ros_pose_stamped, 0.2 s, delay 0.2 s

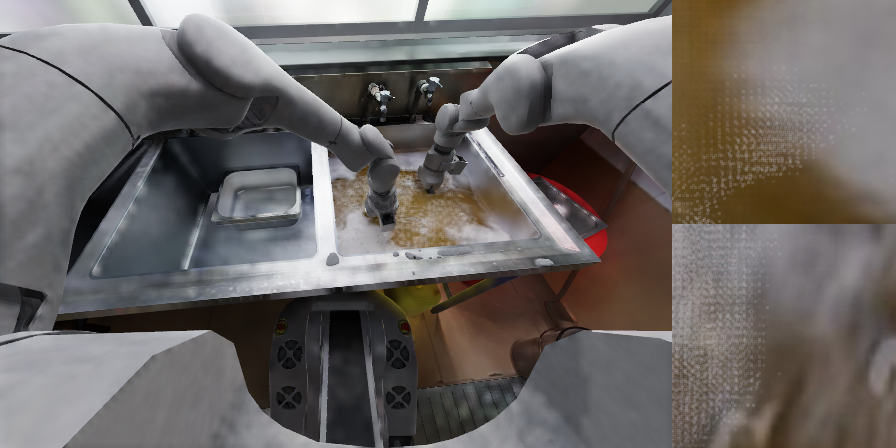R 568 -310 -195, -8 -1 -100, -99 -10 8, 38. L 459 -145 -196, 11 -19 -98, -9 98 -20, 39. Base. Head 0 57. Camera 44 25 449, 55 0 -84, 0 -100 0
right_pose: {position: {x: 0.5676, y: -0.3099, z: -0.1948}, orientation: {x: 0.740, y: -0.671, z: -0.026, w: 0.031}}
right_gripper: {position: 0.0382}
left_pose: {position: {x: 0.4585, y: -0.1447, z: -0.1960}, orientation: {x: -0.050, y: 0.993, z: -0.099, w: 0.050}}
left_gripper: {position: 0.0392}
base: {forward: 0.0000, left: 0.0000, turn_left: 0.000}
head: {pan: 0.000, tilt: 0.999}

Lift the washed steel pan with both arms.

right_pose: {position: {x: 0.5667, y: -0.3084, z: -0.1958}, orientation: {x: 0.739, y: -0.673, z: -0.028, w: 0.030}}
right_gripper: {position: 0.0365}
left_pose: {position: {x: 0.4587, y: -0.1447, z: -0.1962}, orientation: {x: -0.050, y: 0.993, z: -0.099, w: 0.050}}
left_gripper: {position: 0.0370}
head: {pan: 0.000, tilt: 0.998}
